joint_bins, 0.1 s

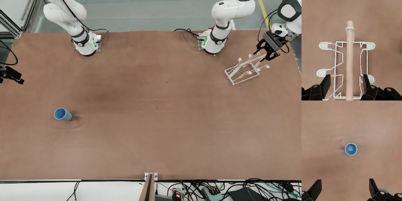R joints -1 0 -5 -90 -1 91 -1, 557 -579 490, 3 -2 -100, -7 -100 2, 88. L joints 5 -43 45 -162 18 123 97, 244 722 209, 11 -25 -96, -92 -39 0, 63. Camera 858 28 1057, -35 -2 -94, 0 100 -2

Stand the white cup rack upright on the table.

128 128 128 128 128 128 128 254 127 131 129 126 128 132 129 179
